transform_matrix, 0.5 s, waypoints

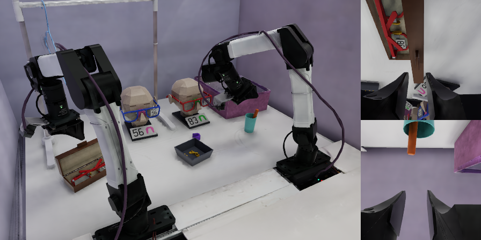R 280 -281 175, -1 -58 -82, 100 0 -1, 28. L 337 390 139, -1 -1 -100, 94 34 -2, 25. Camera -466 417 610, 78 -39 -49, -45 -89 1
right matrix: -0.003 1.000 -0.012 0.280 0.815 -0.004 -0.579 -0.281 -0.579 -0.011 -0.815 0.175; gripper: 0.028
left matrix: -0.340 0.940 -0.014 0.337 0.940 0.340 -0.010 0.390 -0.005 -0.016 -1.000 0.139; gripper: 0.025

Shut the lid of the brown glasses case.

left matrix: -0.347 0.938 -0.024 0.334 0.938 0.347 -0.014 0.389 -0.005 -0.028 -1.000 0.108; gripper: 0.026
